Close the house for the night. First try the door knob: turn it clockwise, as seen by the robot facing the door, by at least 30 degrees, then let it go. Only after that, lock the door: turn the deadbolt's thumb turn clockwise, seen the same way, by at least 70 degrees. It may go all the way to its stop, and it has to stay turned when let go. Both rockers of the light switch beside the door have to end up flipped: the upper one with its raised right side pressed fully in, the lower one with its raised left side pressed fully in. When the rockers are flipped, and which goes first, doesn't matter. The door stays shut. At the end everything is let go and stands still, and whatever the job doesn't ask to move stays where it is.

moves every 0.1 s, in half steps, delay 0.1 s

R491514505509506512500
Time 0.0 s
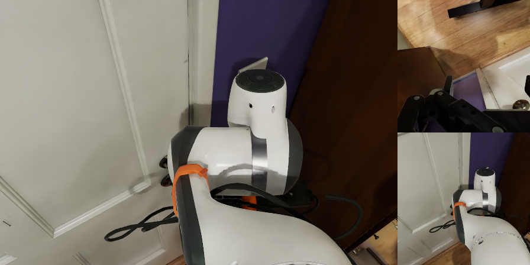C557 R527683325506598483400504492088e515573224

R483530511515514522500
R478544515521520533500
R477550513525522538500
R475552514528522539500
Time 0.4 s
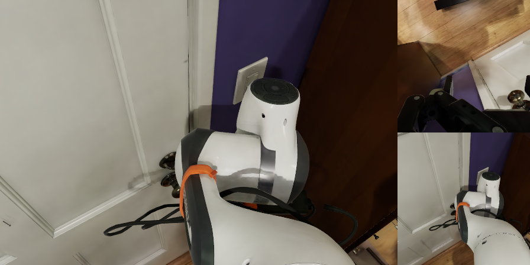C557 R525687327495599489400494499088e516573224

R473550512528522541500
R468550512528522541500
R469548514528522539500
R471548515529524538500
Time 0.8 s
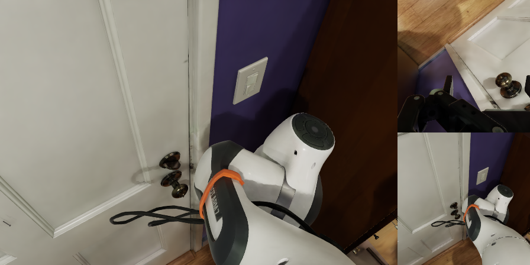C557 R521695330474596505404473509088e519573224

R473550514529524538500
R476550516529524536500
R478552515528522534500
R479552519526522535500
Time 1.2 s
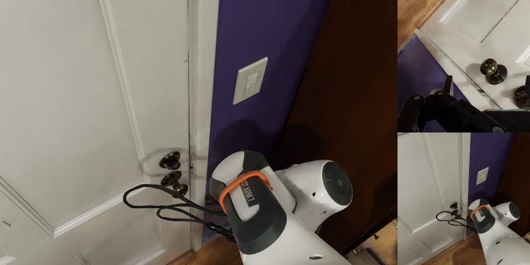C557 R515702332455586523414451516088e521573227

R482552520525522533500
R486554520527524532500
R484554521527522532500
R485554523527522532500
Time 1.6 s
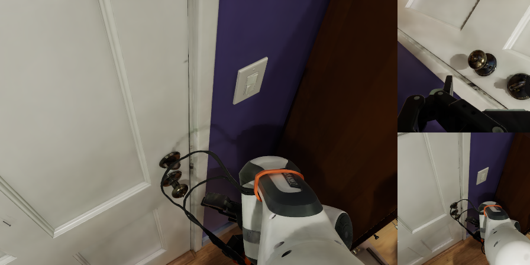C557 R511709335443572541428433518088e521574237

R488554524527522532500
R488556526527522532500
R490560525527522532500
R493564522527524532500
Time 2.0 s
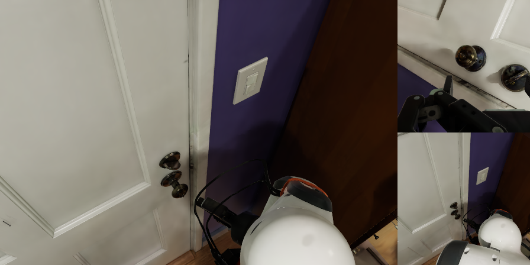C557 R506715338436552557446417515088e514578253

R495566521525524531500
R492568518525524531500
R490568519525524533500
R497552514517516523500
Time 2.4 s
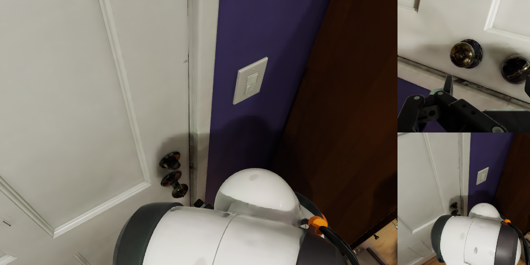C557 R503722341437531571464407509088e508588274

R499548515517514521500
R499538520516514520500
R498528522519516521500
R500524517515512516500
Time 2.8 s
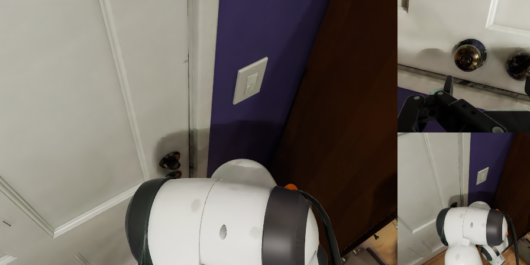C557 R501728342439518577477403504088e507601289

R501522515514510514500
R503518514513510512500
R501516515513512512500
R501518515513512512500
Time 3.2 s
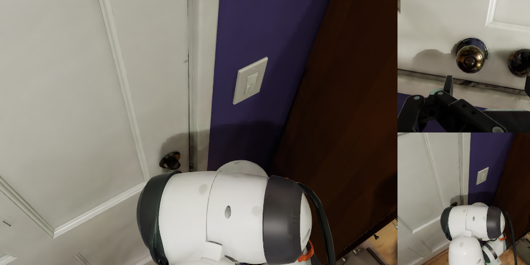C557 R500732343442509581484401500088e509610295

R501518513511512513500
R502514512511510511500
R505508509508508505500
R507504508506506504500
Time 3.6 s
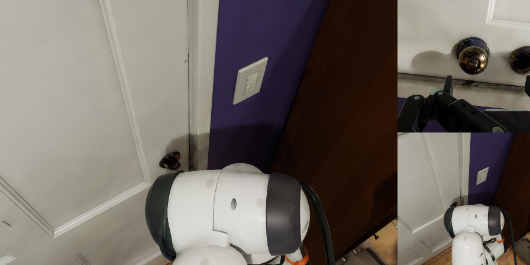C557 R499734344444503583490401497088e510616299

R507498508505504502500
R507496508504504500500
R507494506
R506496504
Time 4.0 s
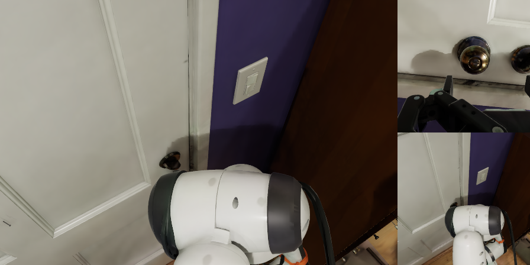C557 R499735344445501584491401496088e511618300

R505498502
hold
hold
hold
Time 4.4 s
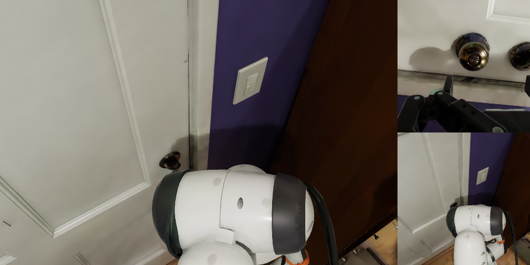C557 R500734345446500584491401495088e512618300

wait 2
R477512519
R458522537
R456524536
R455524545
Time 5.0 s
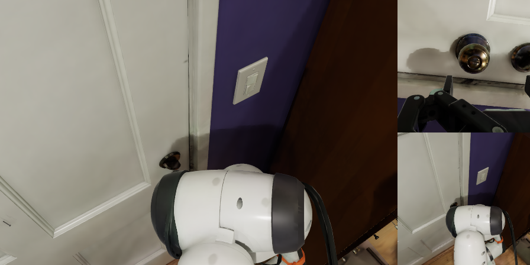C557 R497735348447499585492401494088e512619300

R463518548
R467514549
R470510546
R479508529
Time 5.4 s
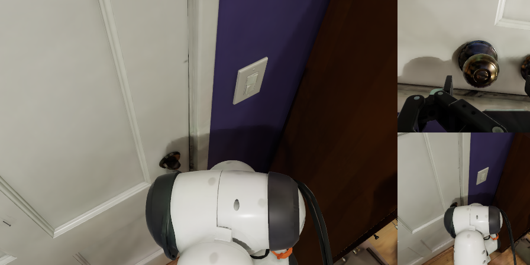C557 R492736354447498585491401492088e510620301

R481506524494500500500
R484506521494500500500
R484506521494500500500
R484504521494498500500
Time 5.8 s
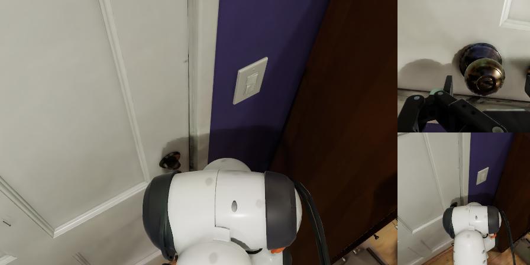C557 R489737358447498585491401492088e509620301

R486504520492498501500
R487504518492498501500
R488502513492498501500e502486493
R489502511494498500500e504486494
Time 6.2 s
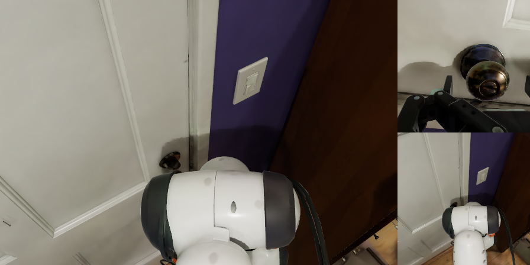C557 R488737361447498585491401492088e509620301

R492500507494498500460
R497500508494500500460
R498500507494500500460
R498498505494500500460
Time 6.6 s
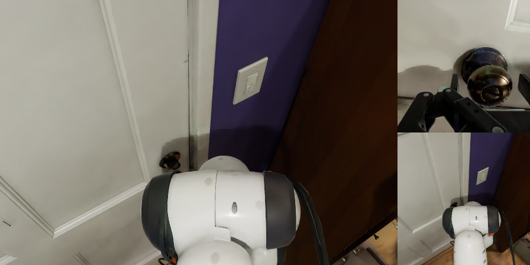C557 R486737362447498585491401492070e509620301

R500498504491500505460
R500498504487500511460
R501498504475498531460
R501498504463498550460
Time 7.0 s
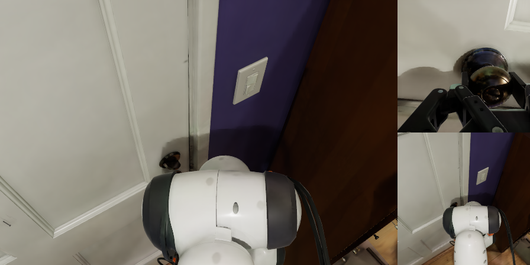C557 R486737362447498585494400494053e510620301

R501498504450498572460
R501498504442498588490e562484489
R501498504445496585490e560486488
R501498504450496577490
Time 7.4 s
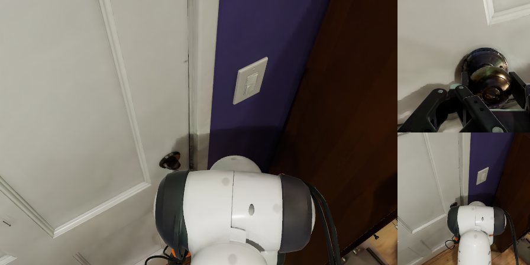C557 R486737362448498585528405515053e514619300

R501498504464496552490
R501500504477496530490
R501500504487498516490
R501500504491498510490
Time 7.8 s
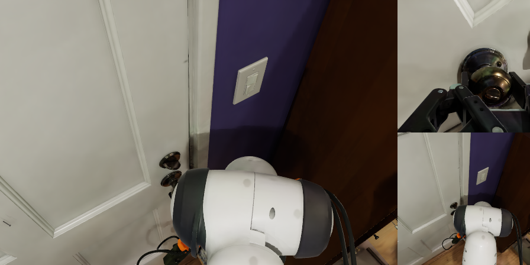C557 R486737362448498585550418528053e519619300

R501500504492498507490
R501500504492498507490
R501500504492498507490
R501500504491498505490
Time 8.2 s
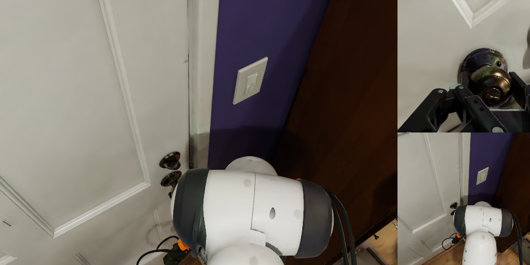C557 R486737362448498585551419529053e519619300

R503500501491498505526
R504500499493498505526
R517500478493498505526
R527500460493496505518
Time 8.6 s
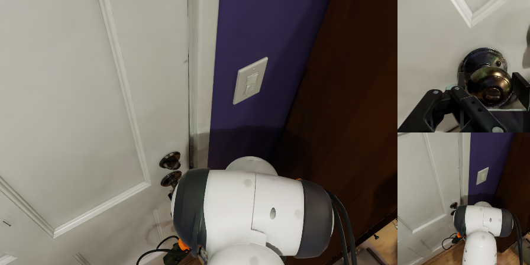C557 R487737362448498586551419529065e520619299

R537488435493496505509
R546476418493496505500
R536476431495496504500
R525440448496496501482
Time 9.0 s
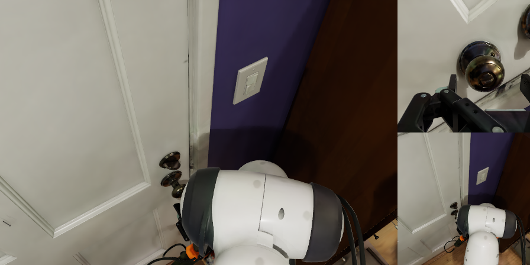C557 R492737356448498586553421530079e523618299

R513404461498496501482
R496368484497496499469
R485346501496496500479
R471360524494494500488
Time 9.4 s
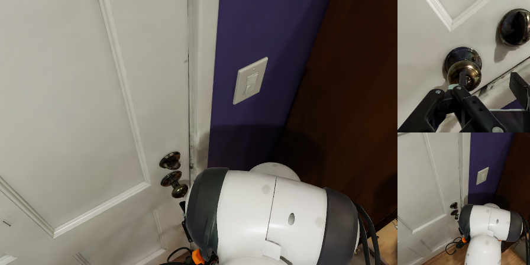C557 R495728353449497586553420529052e524610294

R456380542492496501500
R454420541492498501500
R457454529492498501500
R468480516492498501500
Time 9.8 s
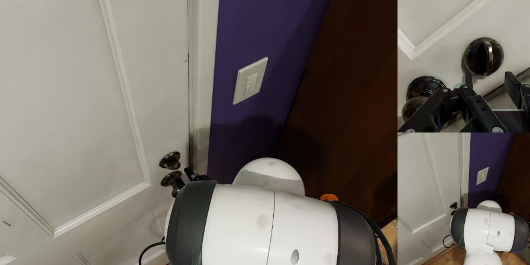C557 R490711360448497585552420529045e519596283

R480496510491498504500
R487500511491500504500
R490500512493500503500
R488500513492498501500
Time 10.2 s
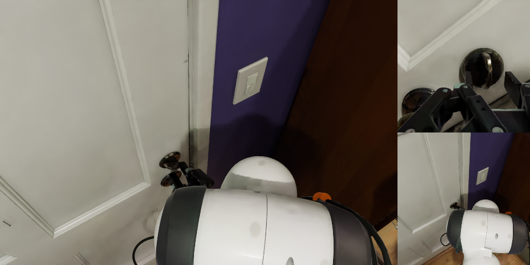C557 R487709363448497585552420529045e517594281

R486500514492498501500
R487500511492498501460
R488500509493498503460
R489500504493498503460
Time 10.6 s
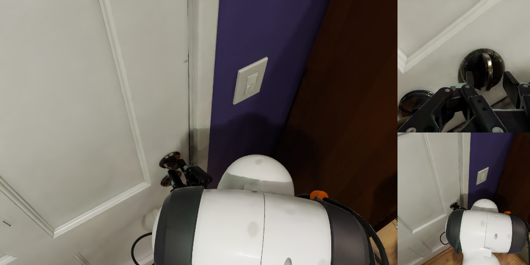C557 R487709365448497585552420529037e517594281

R491502504493498503469
R493502503482498520478
R493502503473498536488
R494500502453498569490
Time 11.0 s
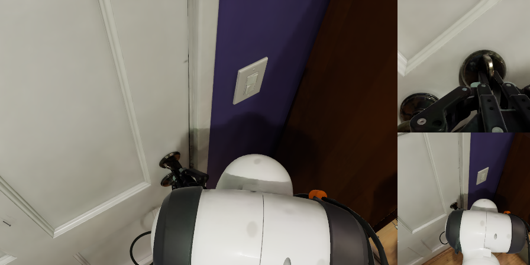C557 R486709365448497585555423532011e517594281

R494500502436498597490
R494500502424498616490
R494500502419496625490
R494498502418496629490
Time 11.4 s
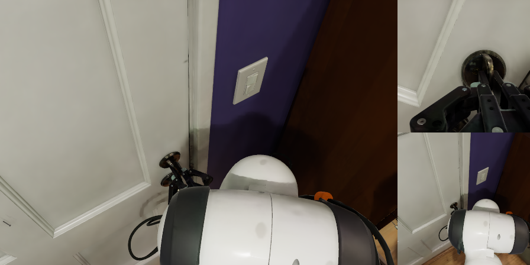C557 R486709365449497586582467548011e518594281

R494498502418496629490
R495498504429496612490
R495496504439496594490
R495496504461496560490
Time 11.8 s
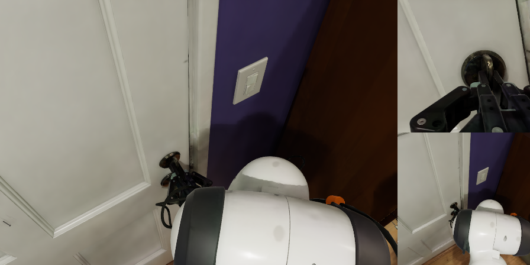C557 R486710365450498586580537548011e522594280

R495496504475496535490
R495496504486496518490
R495496504491496510490
R496496506494496507490
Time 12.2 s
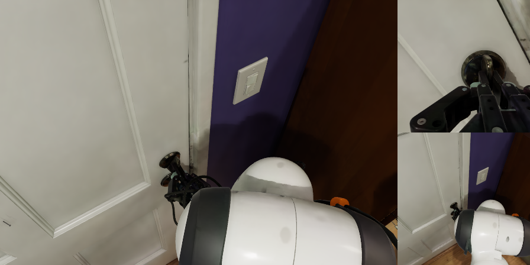C557 R486710365450498587571556543011e523594280

R496496506493496505490
R496496506493496505490
R496496506493496505490
R498496501495496504528
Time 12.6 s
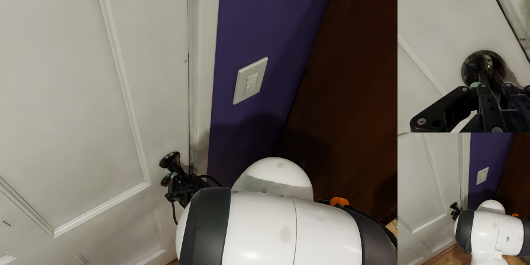C557 R486710365450498587571556542011e523594280

R501496497495496504528
R516492481495496504526
R531490463493496505517
R554478456496498500508
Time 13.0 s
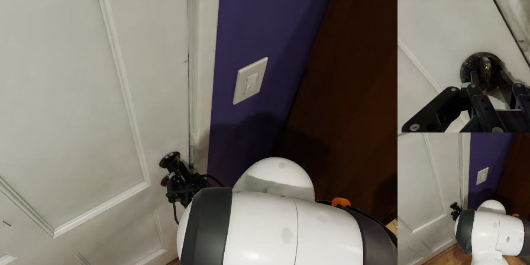C557 R487710365450498587571556542035e523593279

R572462453499500496500
R576450458502500493500
R587428476507502485462
R596414489510504475462
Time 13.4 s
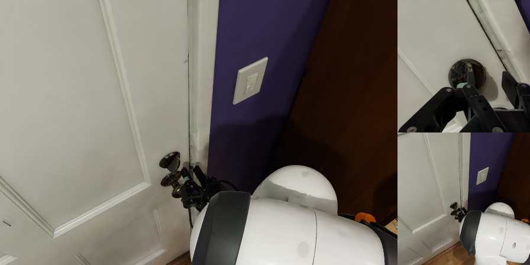C557 R498707362452499587573554542037e526591275

R602404509513506467466
R600402522514506463475
R595402537513506461485
R591406549512506459494
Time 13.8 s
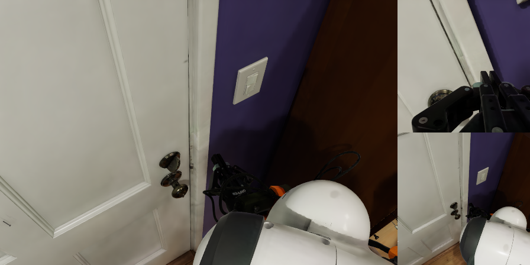C557 R514695365456498590583538541004e526584265

R585410560514508458500
R581412568514508458500
R573420575513508461500
R568426583511508462500
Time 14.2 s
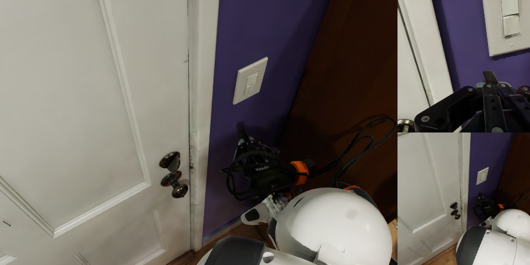C557 R528680375461497592591516539001e524580258

R544450567507506474500
R526470546503504484500
R511488528497502493500
R503500520496500495500
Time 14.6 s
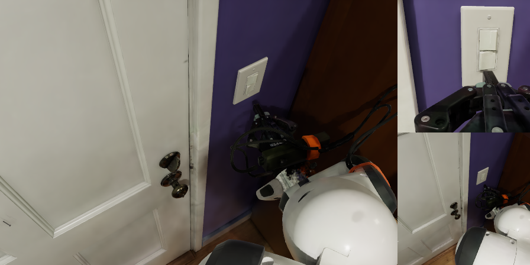C557 R535671385463496593593502537001e524580257

R501502519
R501502521
R500504517
R499508513
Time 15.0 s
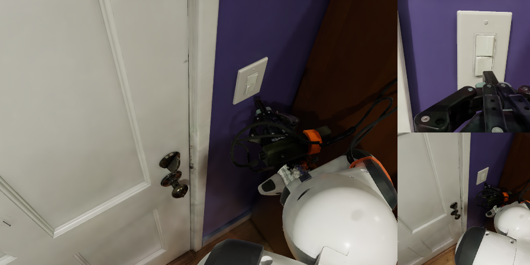C557 R536670387463496593593500537001e524580258

R497510510
R498510505494500500500
R498510505494500500500
R498510505494500500500
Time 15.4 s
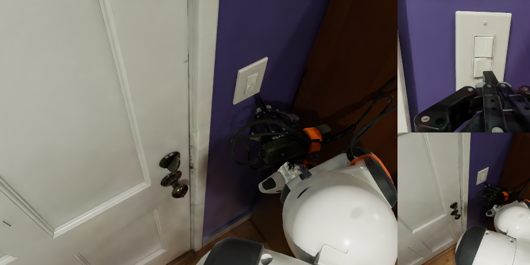C557 R536670388463497593593500537001e524580258

R497508503
R499504503
hold
hold
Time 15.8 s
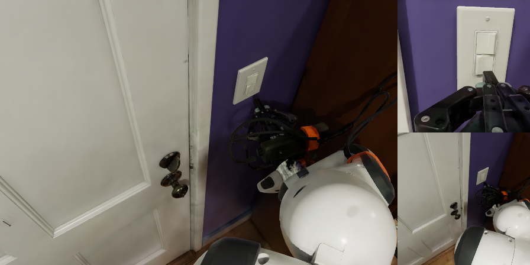C557 R536671388463499593593500537001e524580258

hold
hold
hold
hold
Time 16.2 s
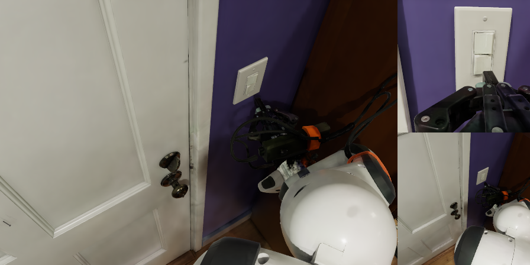C557 R536671388463499593593501537001e524580259

hold
R495500504
R493500509
R490502514
R489502517500498500500
R490502519
R490502519
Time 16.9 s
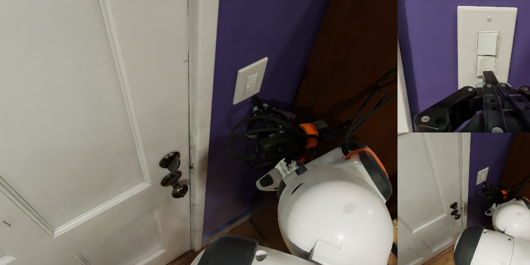C557 R535671390462499593593501538001e523581259

R491502521
R490500519
R493500515
R495500510
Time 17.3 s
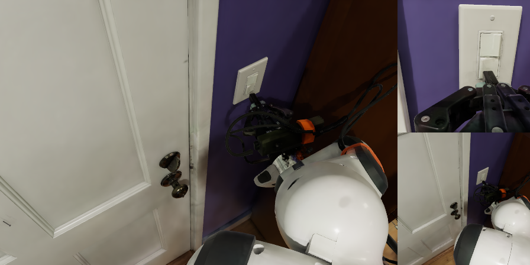C557 R533671392462499592592500538001e523581261

R498500507
R500500506
R500498504
R500498504
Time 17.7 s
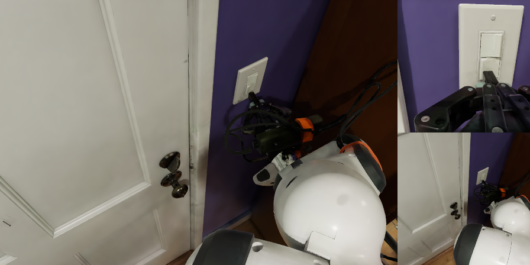C557 R533671393462499592592501538001e523581261

R497498508
R495500510
R494500513
R494502513
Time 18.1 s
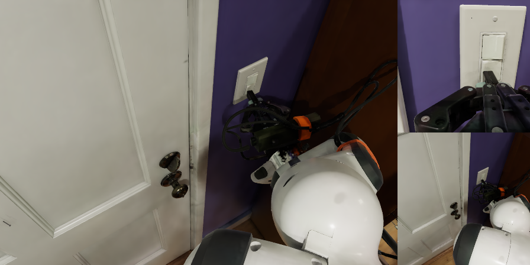C557 R532671394462499593593501538001e523582262

R495502515
R494500517
R493500520
R500500500
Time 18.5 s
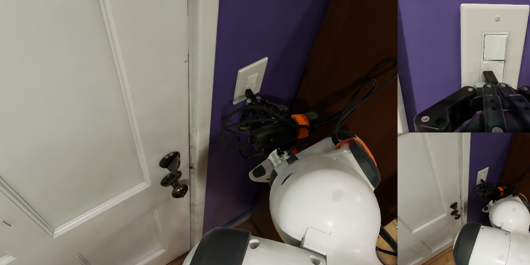C557 R531671395462499593593501538001e523582262

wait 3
R507500489
R512500481
R521492475500492500500
R525484471502482499500
R521474475502474499500
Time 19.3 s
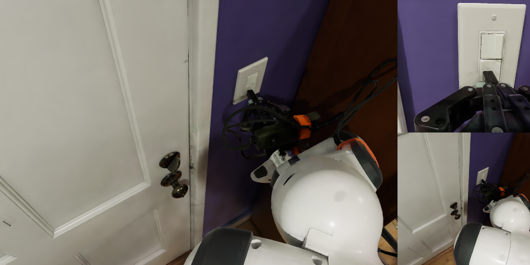C557 R532671394461500592592501539001e524582262

R517466483503470501500
R509466490503468501500
R502468495503466501500
R501468502501460502500
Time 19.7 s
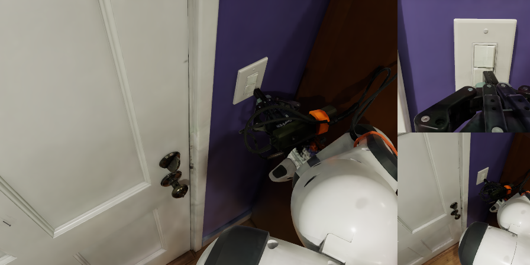C557 R535666392450499587587501550001e526582262

R502466506501454502500
R502472510500460500500
R502482510500466500500
R498496505500478500500
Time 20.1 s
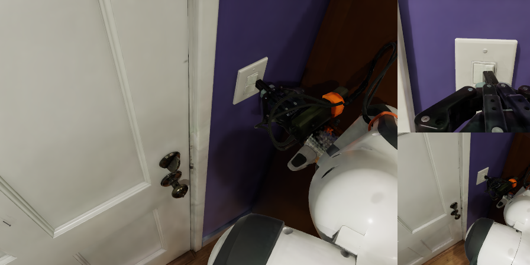C557 R536661394436499577577500564001e529584264

R494502500501484502500
R493506498499490503500
R489504498499490503500
R485502501500492500500
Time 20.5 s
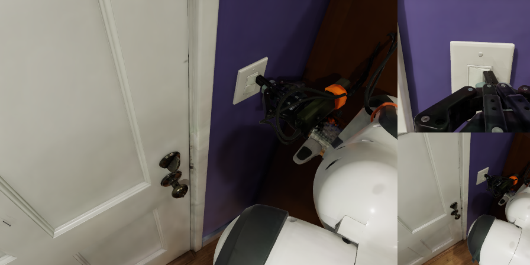C557 R536660396432499574574501568001e531586267

R482500503500492500500
R483500500500492500500
R480500503500492500500
R477500507500492500500
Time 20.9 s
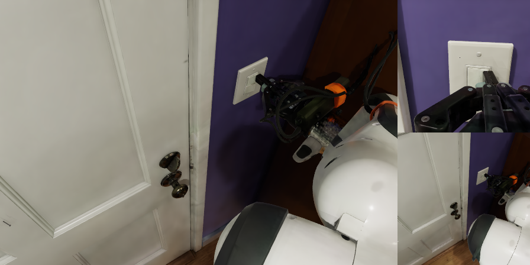C557 R536660397432499573573500568001e531587268

R477500507498492501500
R476500509498492501500
R471500513498494501500
R471500513500494500500
